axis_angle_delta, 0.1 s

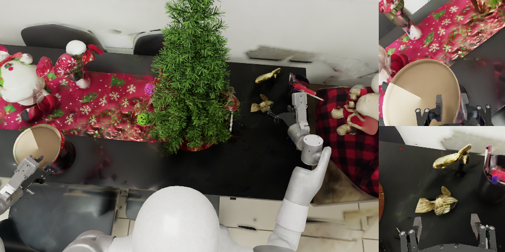R 572 -318 160, 79 23 -57, 28 -96 0, 71. L 267 493 217, 79 -20 -59, -44 -85 -30, 27. Camera 20 -4 1299, 37 2 -93, 10 -100 2

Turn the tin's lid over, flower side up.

left position: -1.2 0.7 -0.1; rotation: 0.81 -0.56 -0.17 5.5; gripper: 2.8
